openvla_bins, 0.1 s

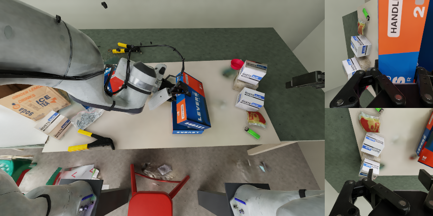R 441 -70 415, 2 5 100, -100 0 2, 88. L 113 -53 656, 82 29 49, -57 40 72, 57. Camera 702, -1 -50 -87

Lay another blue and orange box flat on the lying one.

128 128 128 128 128 128 254 128 128 128 128 128 128 49
